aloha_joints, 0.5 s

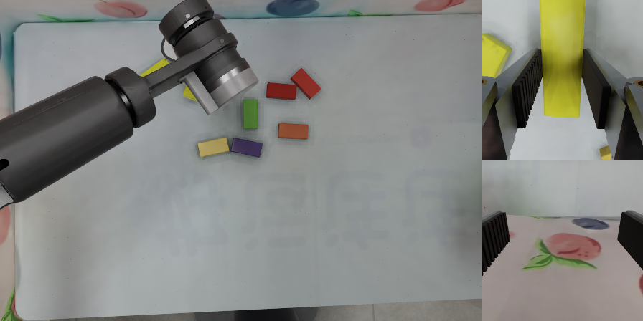R joints -34 99 103 -99 146 -147 59, 468 -395 329, 3 -3 -100, 100 1 3, 75. L joints 0 93 31 -55 -100 64 -34, 614 140 53, 12 5 -99, -40 -91 -9, 30. Camera 411 87 737, 5 -3 -100, -4 -100 3
[-0.002, 1.625, 0.533, -0.966, -1.749, 1.113, -0.590, 0.40, -0.586, 1.734, 1.806, -1.722, 2.543, -2.571, 1.033, 1.00]

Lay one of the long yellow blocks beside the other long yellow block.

[0.015, 1.633, 0.547, -0.943, -1.747, 1.109, -0.607, 0.34, -0.586, 1.734, 1.806, -1.722, 2.543, -2.571, 1.033, 1.00]
